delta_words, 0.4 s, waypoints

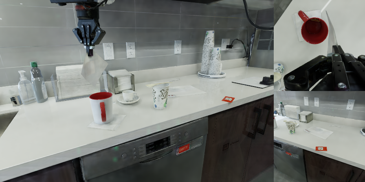R -176 26 565, -10 99 3, -91 -10 39, 2. Camera 302, -1 31 95, 100 4 0

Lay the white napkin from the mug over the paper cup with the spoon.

R right 11 up 5 near 6 tipaway 1 tipleft 1 close 1
